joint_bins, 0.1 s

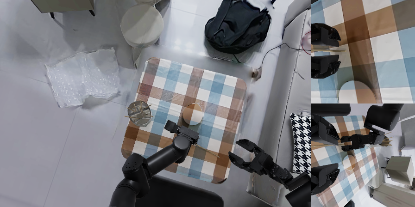R joints -43 -74 76 -114 -46 10 21, 385 -155 283, 28 71 -64, 93 -37 0, 48. L joints -30 6 -58 -54 141 -24 57, 377 13 26, -5 -19 -98, 98 -21 -1, 21. Camera 289 194 1520, 15 4 -99, 28 -96 1

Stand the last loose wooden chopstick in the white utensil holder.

128 128 128 128 128 128 128 152 127 127 126 132 130 129 126 68
